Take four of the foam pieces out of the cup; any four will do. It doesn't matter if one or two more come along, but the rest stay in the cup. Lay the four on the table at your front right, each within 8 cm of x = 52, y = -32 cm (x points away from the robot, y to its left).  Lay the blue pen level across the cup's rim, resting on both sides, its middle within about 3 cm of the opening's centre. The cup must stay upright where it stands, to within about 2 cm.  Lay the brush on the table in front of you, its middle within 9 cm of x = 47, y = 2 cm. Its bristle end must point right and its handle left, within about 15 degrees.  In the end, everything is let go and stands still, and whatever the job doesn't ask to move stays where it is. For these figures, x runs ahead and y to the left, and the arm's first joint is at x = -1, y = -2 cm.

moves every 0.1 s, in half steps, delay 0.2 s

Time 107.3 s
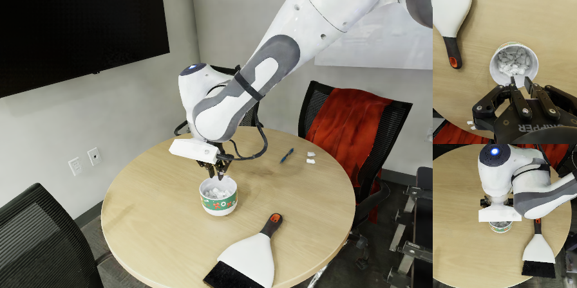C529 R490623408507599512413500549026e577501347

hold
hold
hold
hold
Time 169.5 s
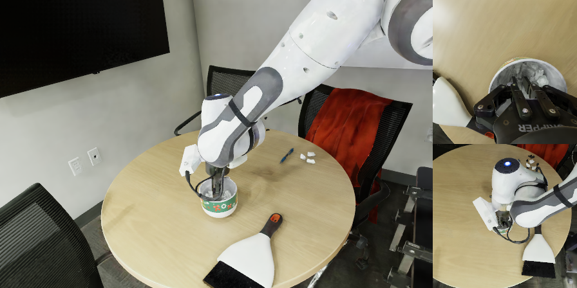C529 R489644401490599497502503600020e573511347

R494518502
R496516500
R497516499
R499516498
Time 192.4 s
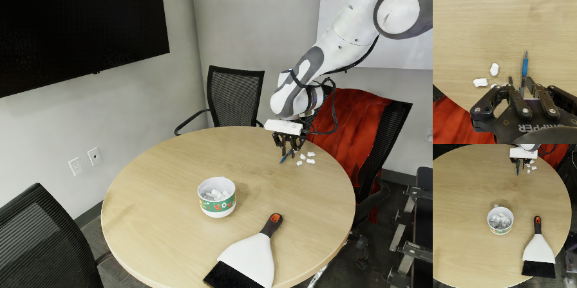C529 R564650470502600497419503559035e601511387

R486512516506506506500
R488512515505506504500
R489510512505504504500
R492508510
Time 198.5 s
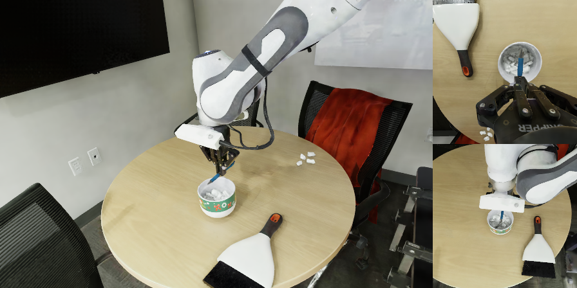C529 R494618404500600499421501561010e582494350

R470526486
R480526494
R486526500
R489526502
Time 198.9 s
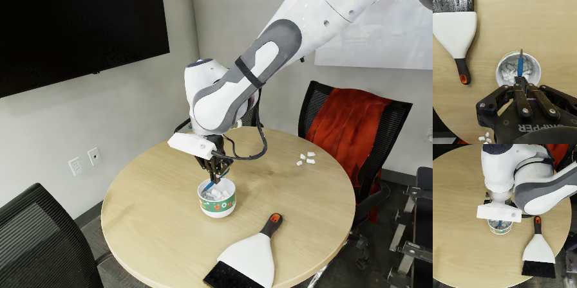C529 R489622401501600500421501561010e580498349

R489528502
R489526502
R491524501
R491524501
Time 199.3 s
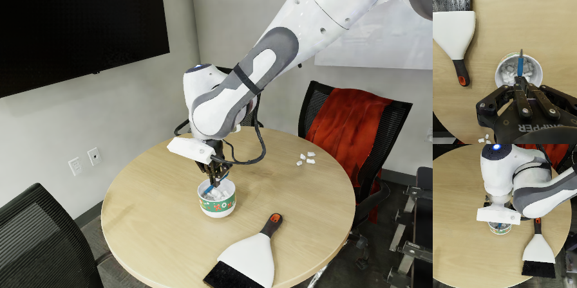C529 R489625401502600500421501561010e578500349

R489522502
R489516502
R488512503
R486508504502498506490
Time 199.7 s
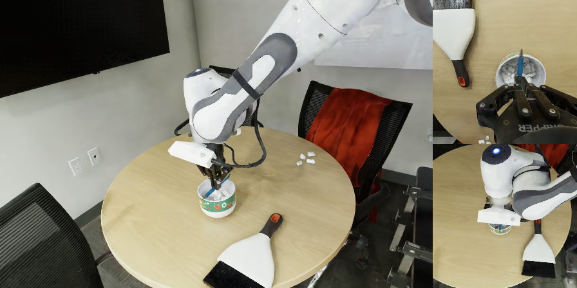C529 R490627400503600499421502561010e578502349

R486508504502498506490
R486508504502498506490
R488508503
R492506505
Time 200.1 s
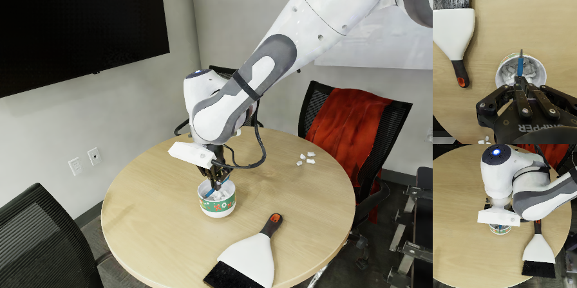C529 R489628400502600500421502561010e578502349

R496504505
R498502504
hold
hold
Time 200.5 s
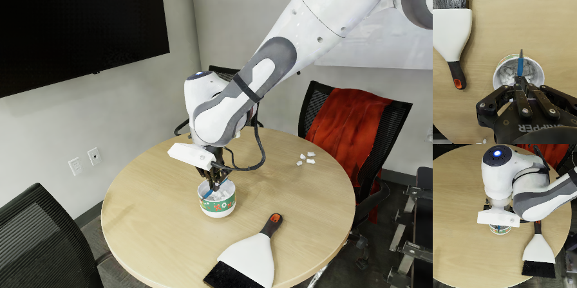C529 R488629401500600500420500560010e578503350

hold
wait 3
R502500499500500500524
R502500499500500500524
R502500499500500500523
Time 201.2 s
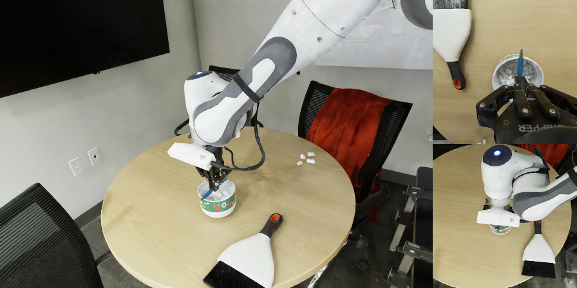C529 R488629401500600500420500560010e578503350

R502500499500500500514
hold
hold
hold
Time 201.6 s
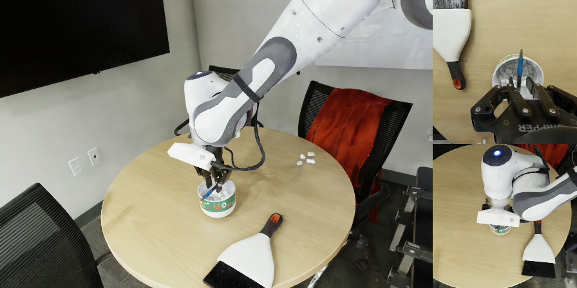C529 R488629401500600500420500560034e578503350

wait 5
R508470497
R513440494
R536420475500500500526
R561408454499500498526
R587426435498500497523
R600448426500500496514
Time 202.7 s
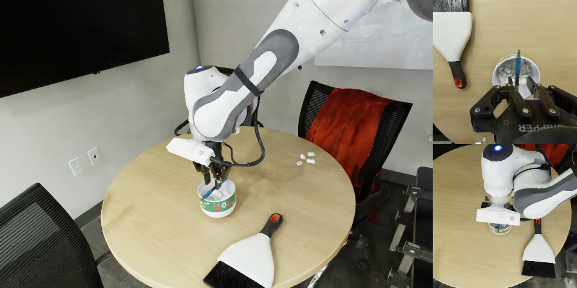C529 R488624400499600500420499560041e579499349

R607470427
R589482443
R589484446
R587482447
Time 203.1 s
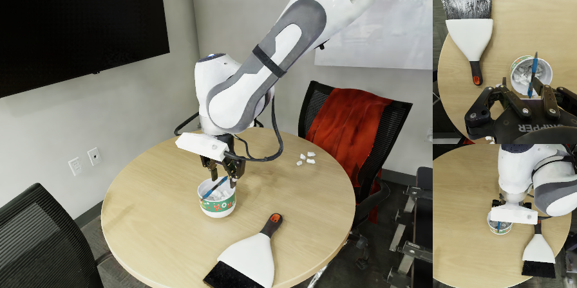C529 R498618391500600499420500560060e585488345

R594480442
R577480453
R577486450
R579494449
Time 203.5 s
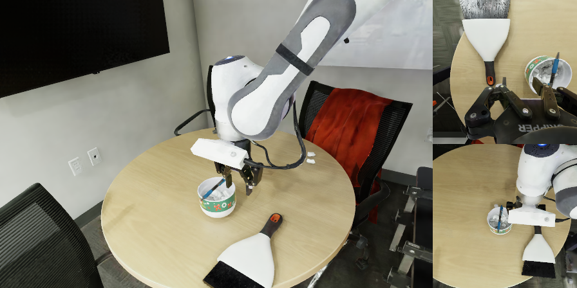C529 R508619383500600499420501560060e590481341

R581502448
R568500459
R552508469
R534514483
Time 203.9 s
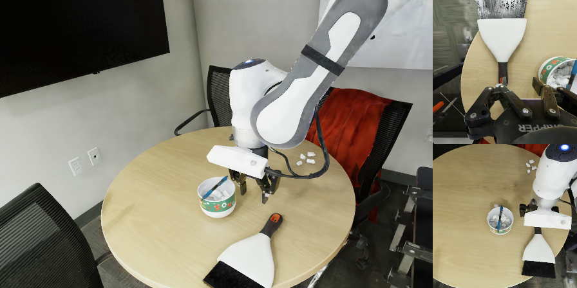C529 R517621376501600499420501560060e594476339

R524520489
R516522492
R510522494
R505522492
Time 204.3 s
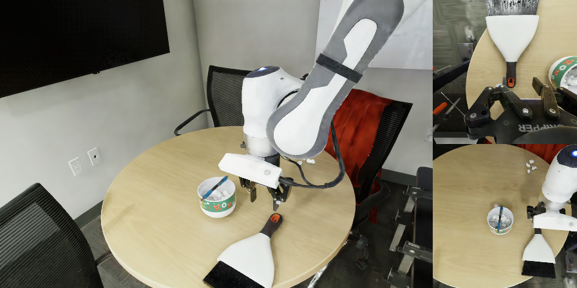C529 R522624373501600500420501559060e595475338

R503520493
R503520493
R501518494
R501518494
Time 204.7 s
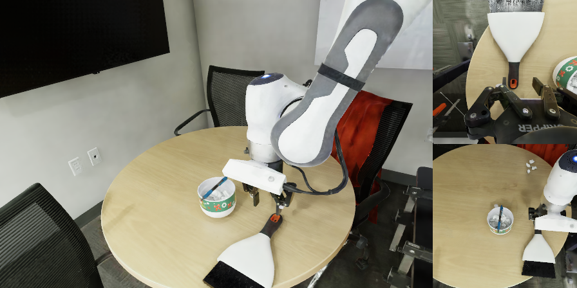C529 R524627373501600500419501559060e594476338

R500512496
R497508495
R498502497
R496500498
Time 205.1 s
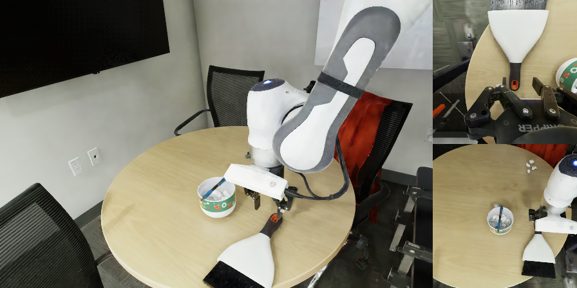C529 R524630372501600501419501559060e593478338

R496498498
R496498498
R498498497
hold
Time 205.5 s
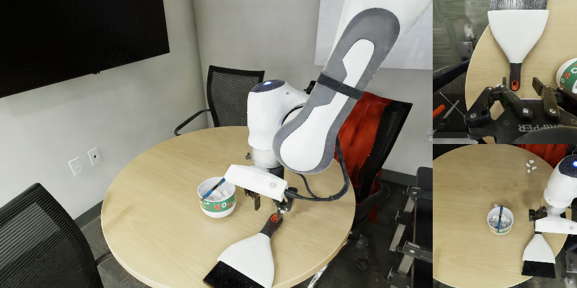C529 R524630372501600501419501559060e592478338

hold
hold
hold
hold
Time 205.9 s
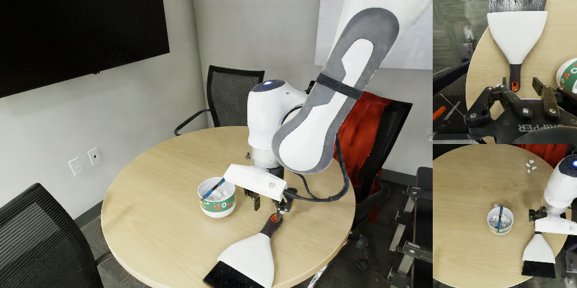C529 R524630372501600500420500560060e592478338

R491526494
R483552485500498500500
R478570481
R476572485
R480570494
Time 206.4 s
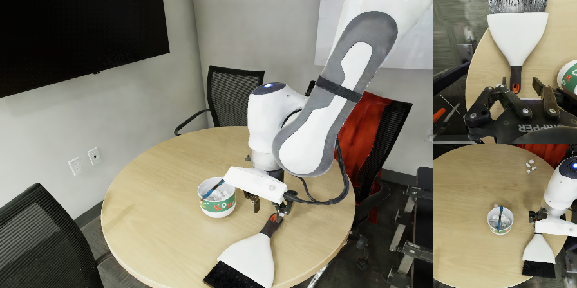C529 R524632370500600500420500560060e591479338

R482560502
R486552504
R487536506
R489532505
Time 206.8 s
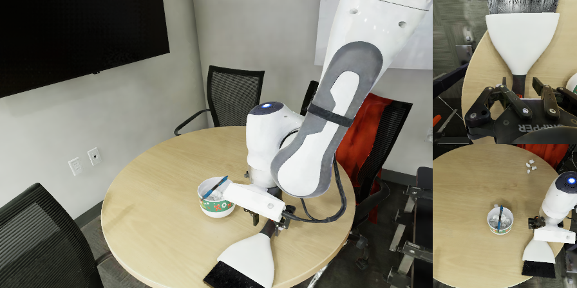C529 R523641368500600500420501560060e586485339

R489526505
R490526504
R492528503
R493530504
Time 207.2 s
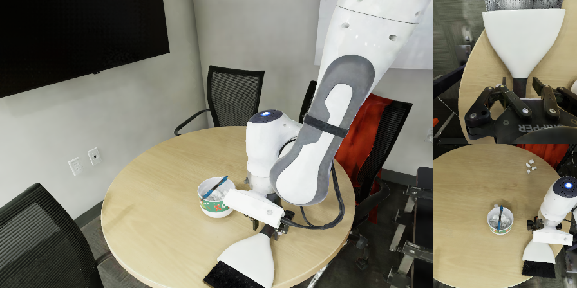C529 R522645368500600500420500560060e584488339

R493530504
R493524504
R490518504
R490512504
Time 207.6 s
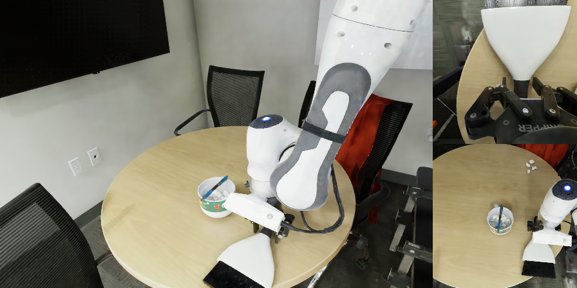C529 R523648368500600500420500560060e582490340

R490510504500496500460
R490508504500496500460
R493508504500496500460
R495508503500496500460
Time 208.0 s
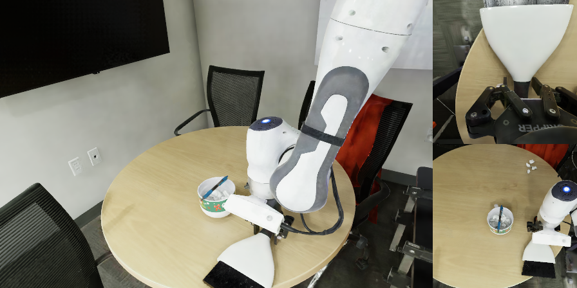C529 R522649368500600500420500560051e582491340

R498508504500496500461
R499508503500498500462
R500508500500498500463
R500508500
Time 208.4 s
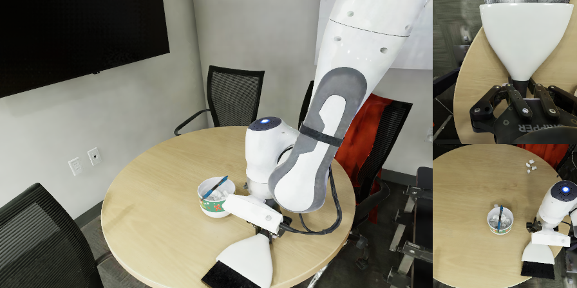C529 R521649368500600500420500560037e582491340

R500508500
R503508501
R503508501
R503508501
R502508499
R502508499
R503508501
R503508501
R503508501
R503508501
R503508501
R503508501
R503508501
R503508501
R502508499
R502508499
R512470497500484500490
R522434493500466500490
R543410501500454500490
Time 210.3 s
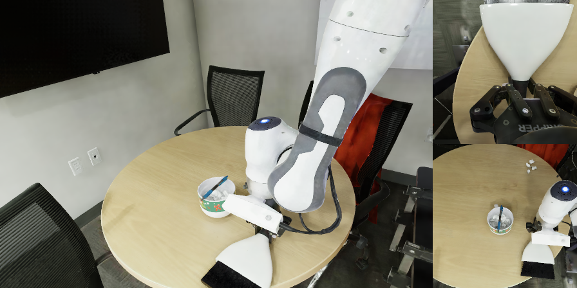C529 R521649368500600500419500559037e582491340

R562388508500448500490
R560398504499422498490
R552416500499398498490
R541440493499380498490
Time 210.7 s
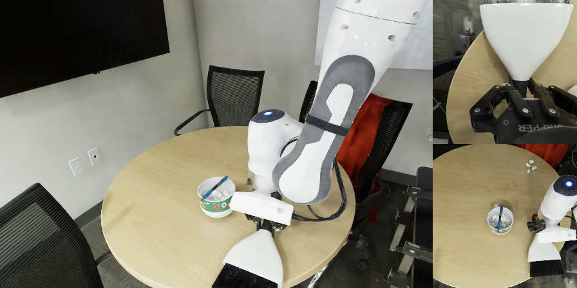C529 R523644370499600500408499539037e585487342

R534456490501372497490
R528464492501370497490
R525466494502368496490
R523466495503368498490
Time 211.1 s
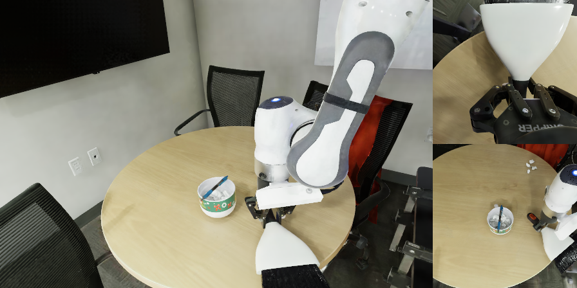C529 R526639370499600499402498481037e591482347

R524468497503368498490
R525468498503366498490
R526470500505366497490
R525472503505366497490
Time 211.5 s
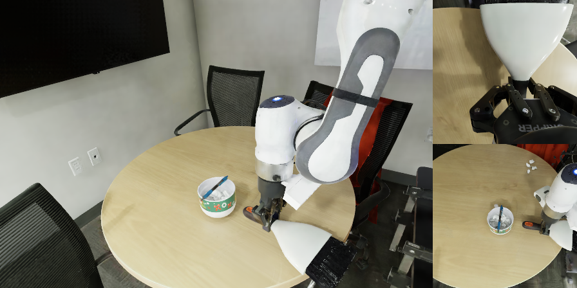C529 R526638369498600498435497424037e594482353

R527476502506366494490
R525478503506366494490
R524482504507366496490
R522484505507366496490
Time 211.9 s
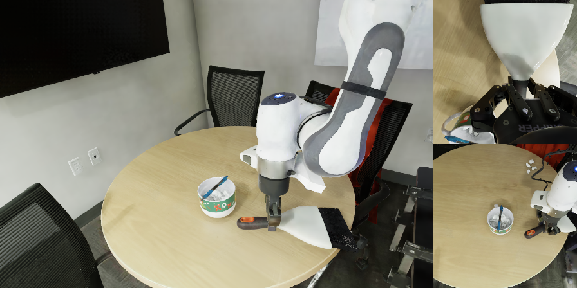C529 R526637369497600497498497400037e598482359

R520486506507366496490
R541494526507390496490
R557502542507416496490
R560504545508444495490
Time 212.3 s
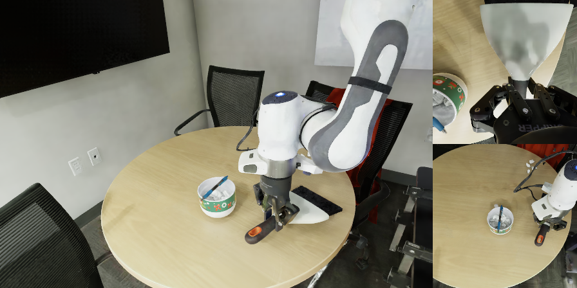C529 R527636368498600497560499420037e601483365

R551518531508466495490
R536524512507482496490
R524528504507490496490
R515528502506494498490
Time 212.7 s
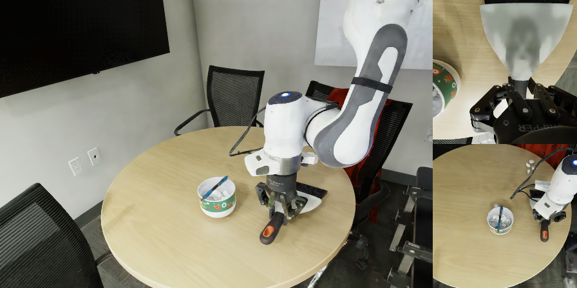C529 R533639374499600497580499440037e604484370

R510524508507494500490
R505516511509496499490
R503512512509496499490
R501508513509498499490
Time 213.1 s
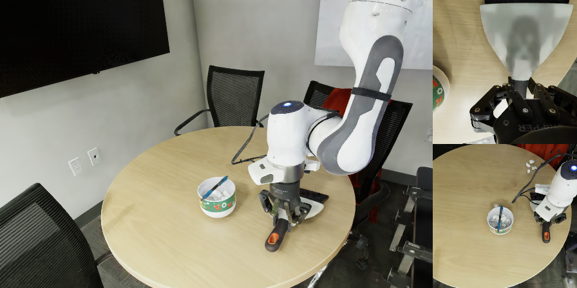C529 R535645373500600495581497442037e602488371

R502510511510498501490
R504512510510498501490
R504508510509500499490
R505502508509500499490
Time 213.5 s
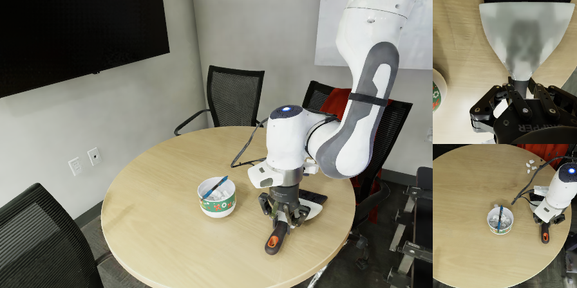C529 R535647373500600496582498443037e601490372

R504498510507500500490
R505496508509500499490
R505496508509500499490
R505496508509500499490
R505496508507500500490
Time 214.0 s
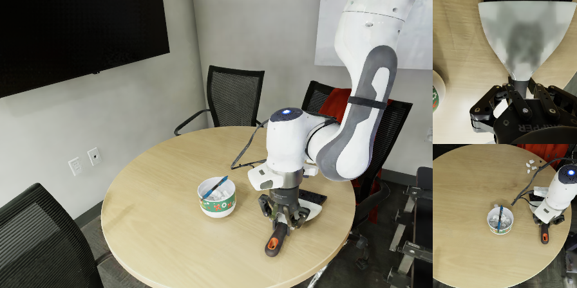C529 R534649373500600496582498443037e600490372

R507496507
R509496506
R509496506
R509496504
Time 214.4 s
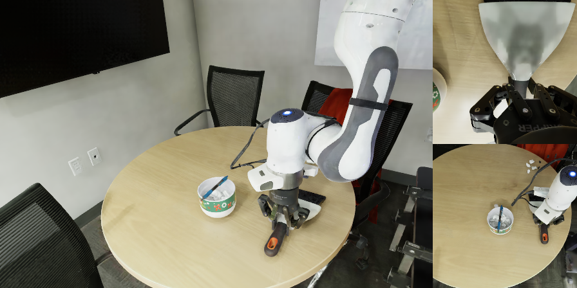C529 R534649373499600498582500443037e599490371

R509496504
R509496504
R509496504
R509496504501502497527
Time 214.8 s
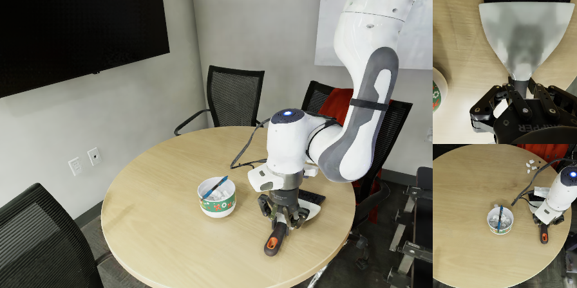C529 R534649374499600499582500443037e598490370

R508496502501502497527
R509496499501500497527
R505494497501500497519
R503492493499500498510
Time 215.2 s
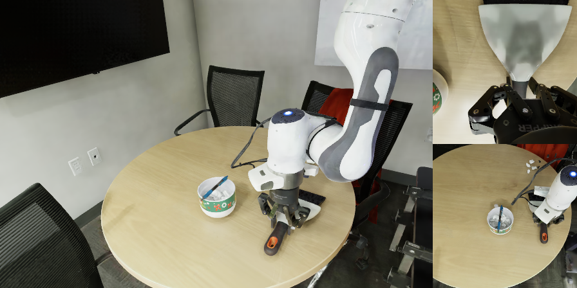C529 R535649375499600500582500443049e599490370

R501492494
R500492496
R500492496
R501494497
R502496499
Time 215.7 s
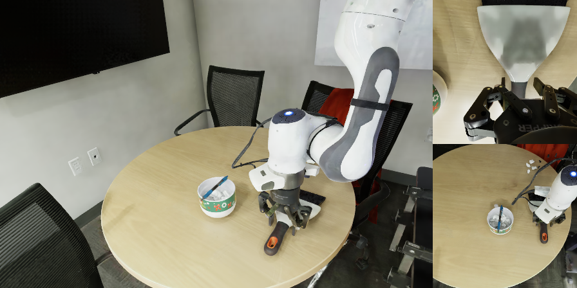C529 R535649374500600500582500443064e599490370

hold
hold
R510454496500500500523
R517408494500500500523
